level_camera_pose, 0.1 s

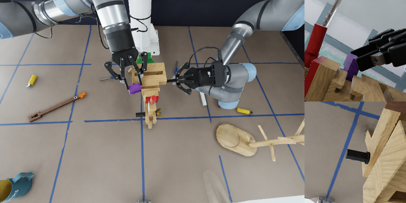R -46 376 236, 25 77 -59, 93 -2 36, 44. L 86 419 281, -99 9 -11, -14 -50 86, 0. Camera 703, 4 91 41, 100 -5 0
R489594309525577441593498536044 L522605320401509489486450586000

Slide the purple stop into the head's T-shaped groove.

R489594309523577440594498533004
